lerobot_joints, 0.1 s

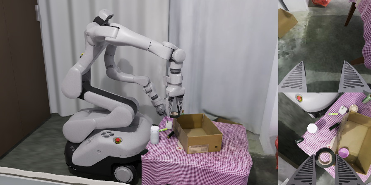R joints 69 -56 -139 -77 11 28 67, 531 -386 223, 2 1 -100, 76 65 2, 63. L joints 67 1 1 -102 1 55 0, 433 230 -143, 50 1 -86, -2 -100 -2, 119. Base. Camera 680 -1846 878, -22 91 -34, 97 23 0
{"right_j1.pos": 68.9, "right_j2.pos": -56.3, "right_j3.pos": -139.0, "right_j4.pos": -76.8, "right_j5.pos": 10.7, "right_j6.pos": 28.4, "right_j7.pos": 66.8, "right_grip.pos": 52, "left_j1.pos": 66.9, "left_j2.pos": 0.5, "left_j3.pos": 0.8, "left_j4.pos": -102.4, "left_j5.pos": 0.8, "left_j6.pos": 55.3, "left_j7.pos": 0.0, "left_grip.pos": 99, "forward.pos": 0.0, "left.pos": 0.0, "turn_left.pos": 0.0}

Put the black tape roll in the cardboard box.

{"right_j1.pos": 63.3, "right_j2.pos": -50.7, "right_j3.pos": -137.1, "right_j4.pos": -71.1, "right_j5.pos": 15.1, "right_j6.pos": 21.5, "right_j7.pos": 63.1, "right_grip.pos": 46, "left_j1.pos": 66.9, "left_j2.pos": 0.5, "left_j3.pos": 0.8, "left_j4.pos": -102.4, "left_j5.pos": 0.8, "left_j6.pos": 55.3, "left_j7.pos": 0.0, "left_grip.pos": 99, "forward.pos": 0.0, "left.pos": 0.0, "turn_left.pos": 0.0}
